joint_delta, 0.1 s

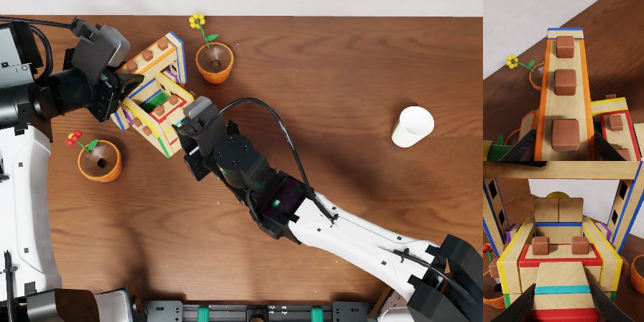R joints 55 92 59 18 10 5, 325 132 256, 70 66 -27, 68 -74 -3, 32. L joints 12 86 87 -52 45 42, 385 215 324, 60 -58 -55, -71 -70 -4, 31. Camera 24 31 901, 34 0 -94, 0 -100 0

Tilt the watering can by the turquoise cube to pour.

R498515480488506490498 L496492502496545487469
